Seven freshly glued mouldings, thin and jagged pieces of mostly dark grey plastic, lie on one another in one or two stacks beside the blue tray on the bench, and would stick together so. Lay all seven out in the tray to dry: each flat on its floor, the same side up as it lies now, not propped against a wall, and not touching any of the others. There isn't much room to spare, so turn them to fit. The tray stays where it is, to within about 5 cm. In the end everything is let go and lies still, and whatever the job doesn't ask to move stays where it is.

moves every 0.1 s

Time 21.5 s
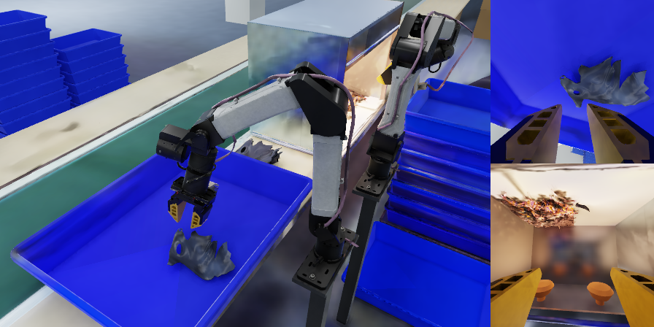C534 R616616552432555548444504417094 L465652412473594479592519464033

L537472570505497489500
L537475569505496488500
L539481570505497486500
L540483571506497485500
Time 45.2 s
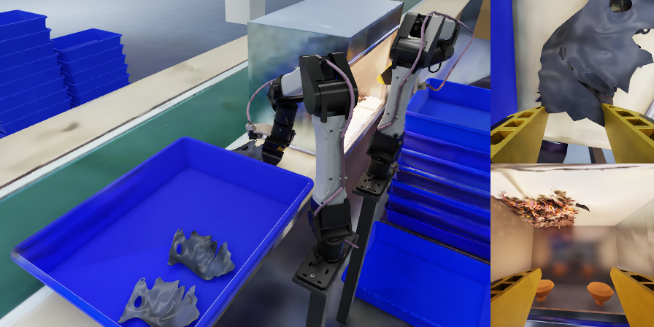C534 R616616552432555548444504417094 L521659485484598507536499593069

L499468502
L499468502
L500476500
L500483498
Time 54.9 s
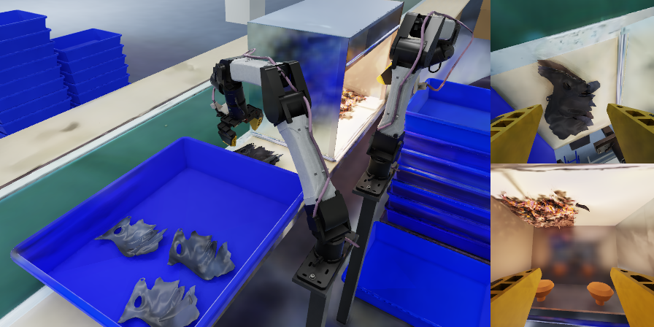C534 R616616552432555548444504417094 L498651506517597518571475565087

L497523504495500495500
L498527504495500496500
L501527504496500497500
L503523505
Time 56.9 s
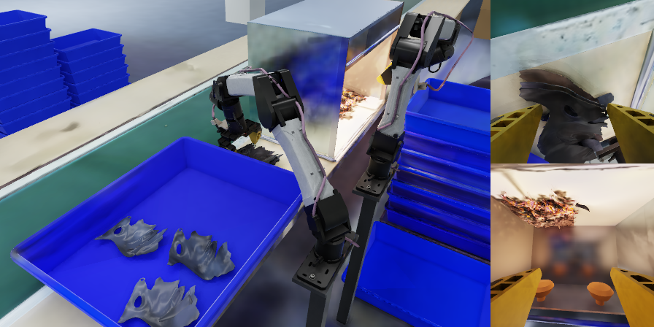C534 R616616552432555548444504417094 L499665508521597513570476567086

L499499500500500500492
L499499500500500500484
L499499501500500500484
L499499501500500500484
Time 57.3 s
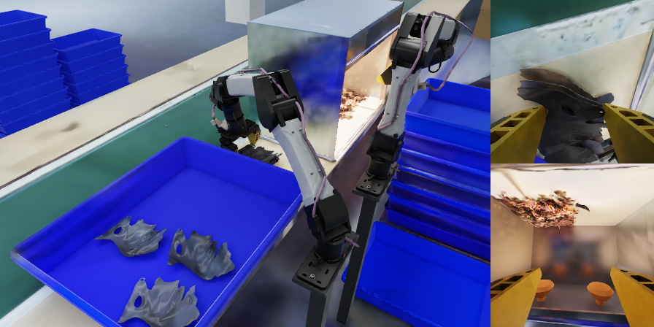C534 R616616552432555548444504417094 L499665508521597513570476567074

L498499501501500500484
L499499501501500500492
L499499500500500500492
L500495500500500500492
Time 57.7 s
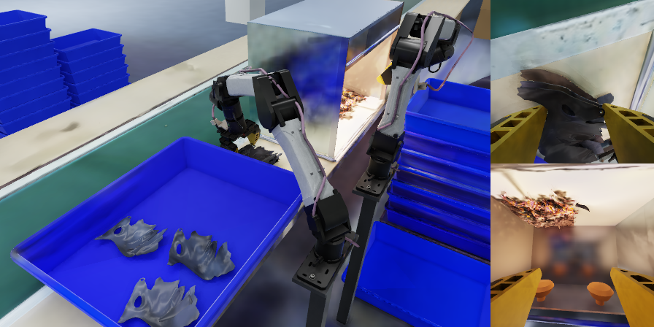C534 R616616552432555548444504417094 L498665508521597513570476567074

L500491500
L500481500
L501474498
L501473497
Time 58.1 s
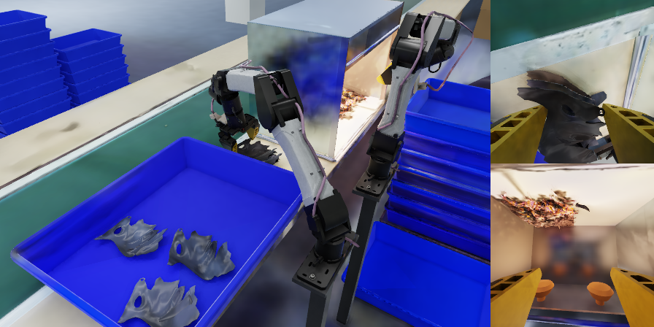C534 R616616552432555548444504417094 L497660510520597515570475566074

L503477495
L503486493
L503493493497500499490
L503500493497500498490
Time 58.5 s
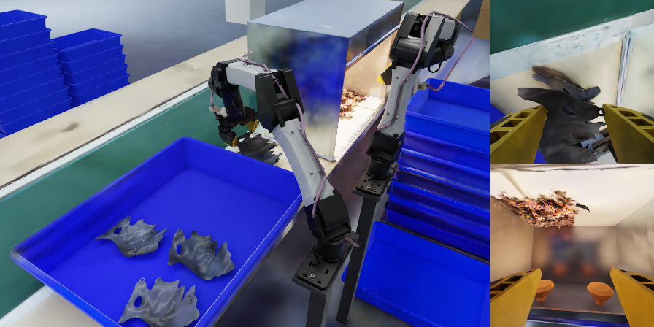C534 R616616552432555548444504417094 L498655509520597515570475566074

L503501495
L502501496
L502501497
L501500498
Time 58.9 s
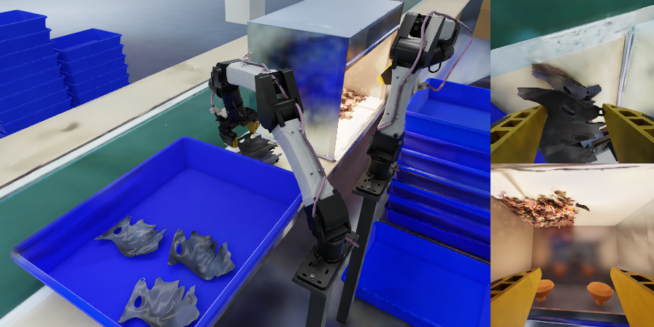C534 R616616552432555548444504417094 L498655508521597513570475567074

hold
hold
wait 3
L500494499500498500490
L501488499500496500490
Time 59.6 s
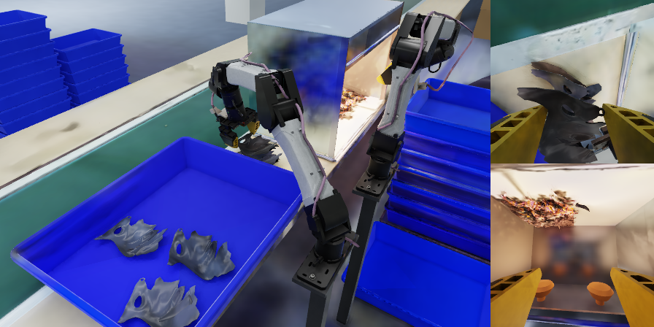C534 R616616552432555548444504417094 L499655508522597513570476567074

L505478494498487500490
L509469490497478499490
L511461477496466499490
L513452466495459500490
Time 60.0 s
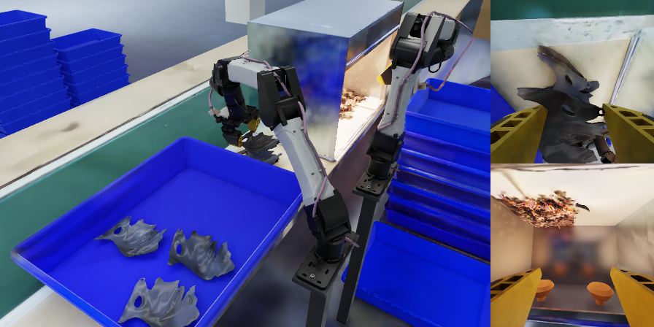C534 R616616552432555548444504417094 L501651504522597511553478582074

L508450451495455501490
L499454444496454503490
L491468432496456503490
L483479425496458504490
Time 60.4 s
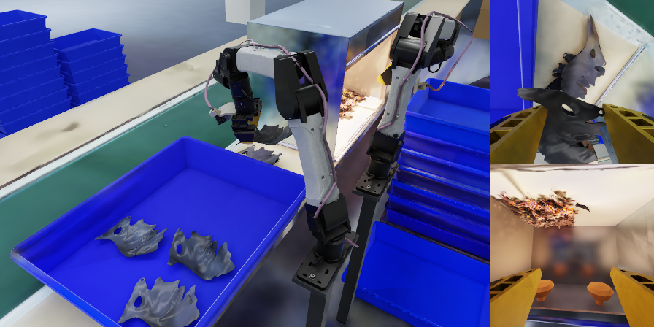C534 R616616552432555548444504417094 L504638485519597514515483597074

L480489421496461505490
L480494421497464506490
L481500422497466508490
L481505422497468509490
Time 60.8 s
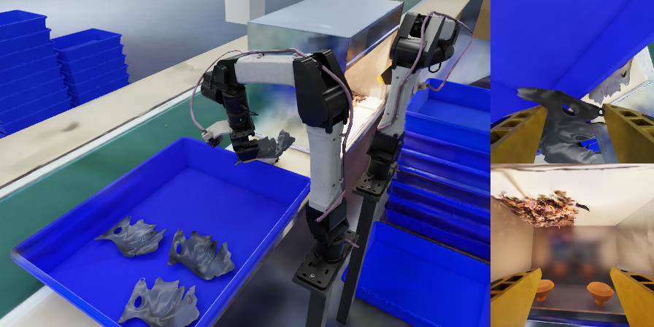C534 R616616552432555548444504417094 L499637459513598515477488597074

L482513423495469511490
L483518423494470512490
L485528427492470516490
L486534431490470519490
